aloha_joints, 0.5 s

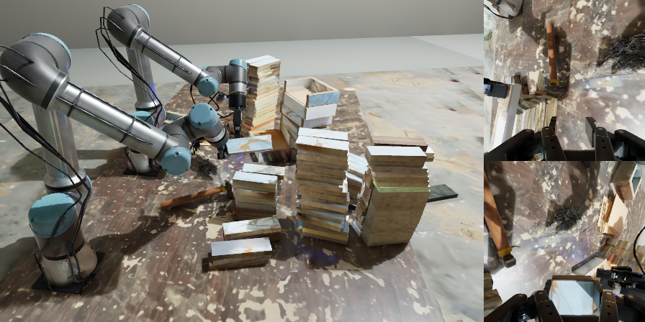R joints 108 -86 122 -149 -50 17, 402 140 209, 8 71 -70, -18 70 69, 56. L joints 93 -93 126 -126 -130 -7, 423 284 186, 8 -64 -76, -11 76 -65, 44. Camera 613 -978 819, -12 85 -51, 99 14 0
[1.615, -1.629, 2.191, -2.205, -2.269, -0.119, 0.50, 1.878, -1.494, 2.132, -2.600, -0.866, 0.300, 0.64]

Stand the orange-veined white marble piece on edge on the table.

[1.615, -1.629, 2.191, -2.205, -2.269, -0.119, 0.51, 2.030, -1.248, 2.079, -2.754, -0.757, 0.475, 0.18]
